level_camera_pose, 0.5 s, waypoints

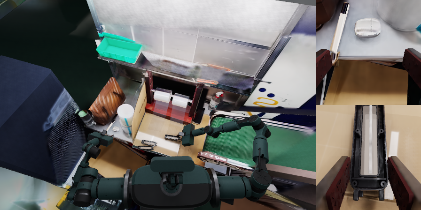R 120 1321 526, -63 77 11, 17 0 99, 31. L -405 1271 537, 21 76 61, 94 1 -33, 66. Camera 1369, -2 85 53, 100 3 0
R530830381437577511517500599031 L399818384521576561594501467066

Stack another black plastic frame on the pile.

R530830382437577511517500599045
